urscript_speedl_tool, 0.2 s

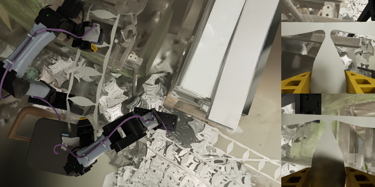R -244 1142 76, -27 48 83, 9 -85 52, 35. L -178 1024 387, 59 80 -12, -23 3 -97, 36. Camera 1969, 0 98 17, 100 0 0

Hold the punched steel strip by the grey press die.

speedl(in_tool([0.016, -0.011, -0.025, 0.35, 0.00, 0.18]), a=5) # right
rq_move(255) # right
speedl(in_tool([-0.002, 0.002, 0.003, 0.09, 0.01, 0.08]), a=5) # left
rq_move(255) # left
